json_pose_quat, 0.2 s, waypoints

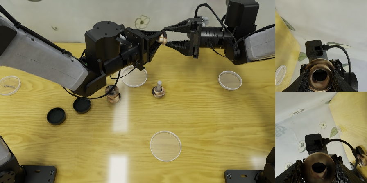R 366 -73 148, 19 97 -15, -39 -6 -92, 41. L 354 -42 151, 67 -73 -15, 24 2 97, 28. Camera -86 1 564, 54 2 -84, 2 -100 0
{"right": {"position": [0.366, -0.073, 0.148], "rotation": [0.651, -0.726, 0.213, 0.060], "gripper": 0.041}, "left": {"position": [0.354, -0.042, 0.151], "rotation": [0.629, 0.676, 0.340, 0.178], "gripper": 0.028}}

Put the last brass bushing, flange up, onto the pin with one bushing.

{"right": {"position": [0.367, -0.073, 0.150], "rotation": [0.650, -0.726, 0.215, 0.063], "gripper": 0.000}, "left": {"gripper": 0.000}}
